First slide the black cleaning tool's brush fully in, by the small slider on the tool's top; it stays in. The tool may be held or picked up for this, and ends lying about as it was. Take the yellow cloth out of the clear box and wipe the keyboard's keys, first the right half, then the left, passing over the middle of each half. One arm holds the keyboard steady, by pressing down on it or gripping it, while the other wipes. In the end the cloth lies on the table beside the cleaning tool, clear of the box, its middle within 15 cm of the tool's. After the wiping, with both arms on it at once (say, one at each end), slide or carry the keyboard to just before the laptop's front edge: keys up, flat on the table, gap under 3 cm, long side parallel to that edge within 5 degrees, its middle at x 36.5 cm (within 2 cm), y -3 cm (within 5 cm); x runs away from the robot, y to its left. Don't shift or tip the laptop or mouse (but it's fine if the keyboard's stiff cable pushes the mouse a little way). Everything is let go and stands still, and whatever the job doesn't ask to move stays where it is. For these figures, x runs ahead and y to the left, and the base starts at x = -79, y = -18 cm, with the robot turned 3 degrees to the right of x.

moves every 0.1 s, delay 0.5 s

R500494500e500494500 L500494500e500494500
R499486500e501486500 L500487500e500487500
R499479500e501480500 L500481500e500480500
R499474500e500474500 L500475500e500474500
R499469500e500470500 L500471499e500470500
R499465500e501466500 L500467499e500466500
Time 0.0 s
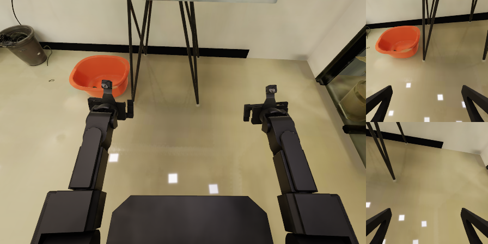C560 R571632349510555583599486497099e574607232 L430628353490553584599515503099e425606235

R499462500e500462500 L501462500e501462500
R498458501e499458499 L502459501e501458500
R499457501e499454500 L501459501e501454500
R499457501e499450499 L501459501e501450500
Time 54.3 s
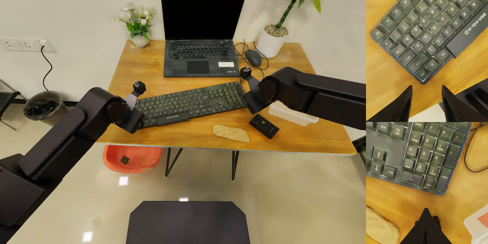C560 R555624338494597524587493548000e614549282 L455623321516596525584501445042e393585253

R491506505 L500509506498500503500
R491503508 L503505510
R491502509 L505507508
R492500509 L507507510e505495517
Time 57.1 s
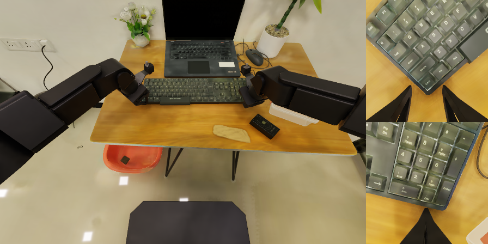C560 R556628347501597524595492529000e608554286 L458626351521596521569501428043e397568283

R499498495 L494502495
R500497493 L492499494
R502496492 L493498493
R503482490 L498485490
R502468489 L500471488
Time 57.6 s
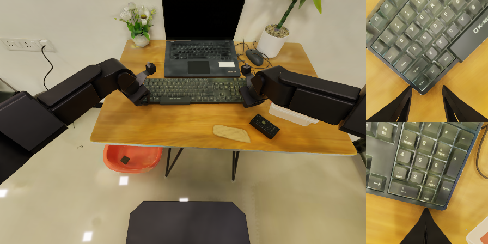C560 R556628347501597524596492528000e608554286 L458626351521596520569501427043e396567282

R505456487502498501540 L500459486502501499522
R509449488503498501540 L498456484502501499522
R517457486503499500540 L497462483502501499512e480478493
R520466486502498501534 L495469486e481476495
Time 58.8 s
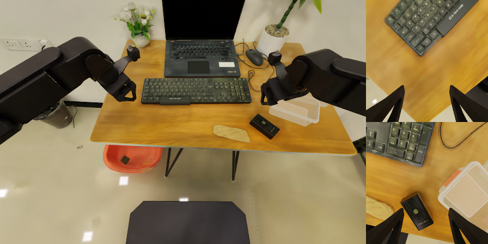C560 R567607335501597523596492528064e623542275 L451604341521596521569501428064e383556276

R501495500 L502501498e499495502
R499497499 L501501498e499495502
R499498498
R499498498
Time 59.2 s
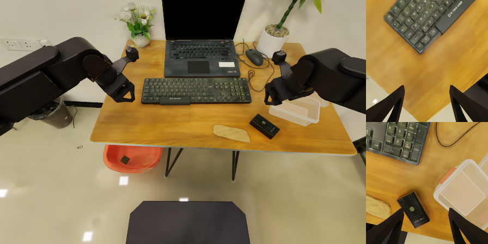C560 R570606335500597524596493527064e624541274 L450603340520596520569501427064e382552277

R499498498
R500498500
R500498500
hold
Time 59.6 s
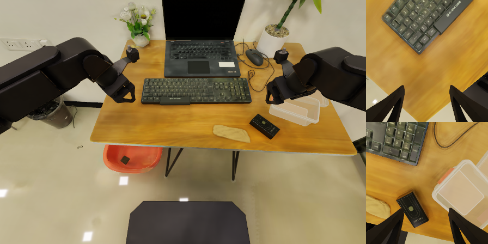C560 R570605335501597524596492528064e625539273 L450603339520596520568500427064e382552277

hold
hold
hold
hold
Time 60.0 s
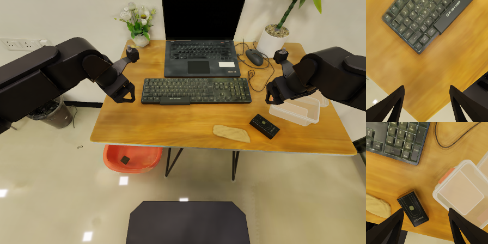C560 R570605335501597524596492528064e625539273 L450603339521596520568500427064e382552277

hold
hold
hold
hold
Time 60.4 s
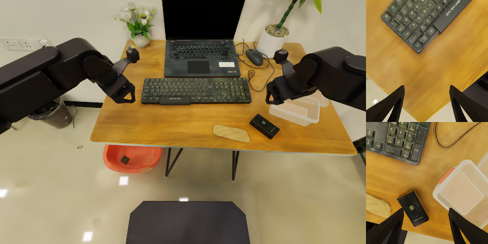C560 R570605335501597524596492528064e625539273 L450604339520596519568500427064e382552277

hold
hold
hold
hold
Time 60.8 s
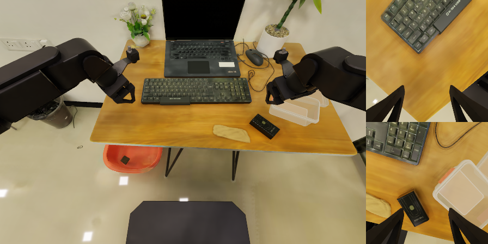C560 R570604335501597524596492528064e625539273 L450604339520596519568500427064e382552277

hold
hold
hold
hold
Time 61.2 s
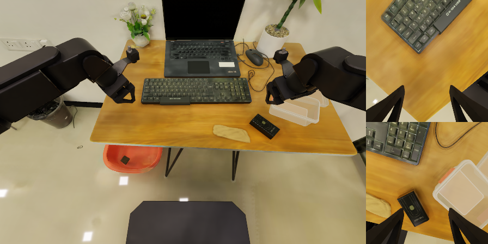C560 R570604335501597524596492528064e625539273 L450604339520596520568501427064e382551277

done
